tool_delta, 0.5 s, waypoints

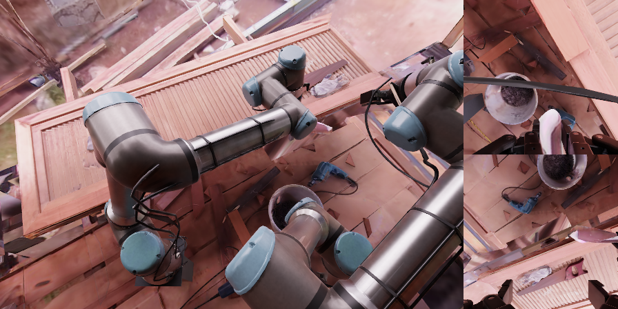R 409 579 480, 3 87 49, -100 1 4, 88. L 199 797 565, 14 99 -1, 13 0 99, 28. Camera 1491, -1 88 48, 100 2 0

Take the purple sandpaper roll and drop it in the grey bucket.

L496497501501500502472
